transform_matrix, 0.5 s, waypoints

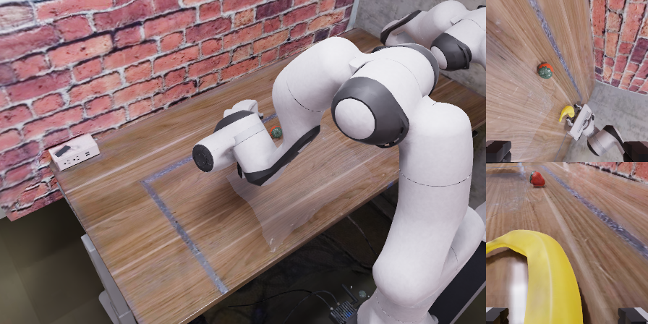R 644 -381 20, 24 73 -65, 95 -32 0, 77. L 559 202 202, 30 -86 -41, 43 -26 86, 78. Camera -137 799 1046, 54 -42 -73, -61 -79 0
right matrix: 0.205 0.949 0.239 0.644 0.612 -0.315 0.725 -0.381 0.764 -0.002 -0.646 0.020; gripper: 0.077
left matrix: 0.851 0.434 0.295 0.559 0.432 -0.259 -0.864 0.202 -0.299 0.863 -0.408 0.202; gripper: 0.078

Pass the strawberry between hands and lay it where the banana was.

right matrix: 0.181 0.959 0.220 0.644 0.631 -0.284 0.722 -0.369 0.754 0.008 -0.657 0.092
left matrix: 0.952 0.240 0.191 0.561 0.235 -0.172 -0.957 0.203 -0.197 0.956 -0.220 0.201
